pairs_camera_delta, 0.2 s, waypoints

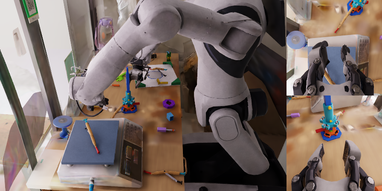R -66 -53 1376, -24 76 -61, -97 -15 20, 47. L -187 37 1019, -3 23 97, 100 1 3, 28. Camera 825, 0 -82 -58

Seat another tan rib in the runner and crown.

R: position x=+0 y=+0 z=+0 grip=+1 | L: position x=-9 y=+12 z=-26 rotation rx=+0.5 ry=-5.2 rz=-3.6 grip=+1
